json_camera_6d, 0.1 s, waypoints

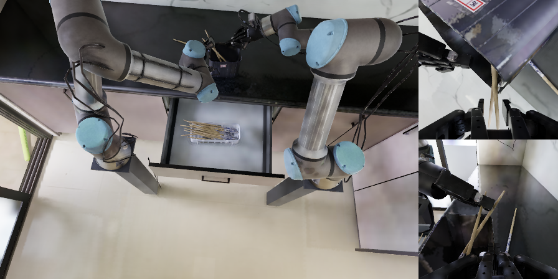R 93 -450 1179, -83 18 53, 3 -93 36, 4. L -5 -454 1155, 35 -75 57, -72 17 67, 32. Camera 1054, 2 -36 -93
{"right": {"position": [0.093, -0.450, 1.179], "rotation": [-0.556, -0.314, -0.769, 0.028, -0.932, 0.360], "gripper": 0.004}, "left": {"position": [-0.005, -0.454, 1.155], "rotation": [0.598, 0.642, 0.481, -0.723, 0.173, 0.668], "gripper": 0.032}}

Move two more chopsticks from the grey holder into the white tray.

{"right": {"position": [0.092, -0.450, 1.179], "rotation": [-0.560, -0.317, -0.765, 0.030, -0.931, 0.364], "gripper": 0.000}, "left": {"position": [-0.003, -0.459, 1.159], "rotation": [0.596, 0.643, 0.480, -0.724, 0.172, 0.668], "gripper": 0.032}}
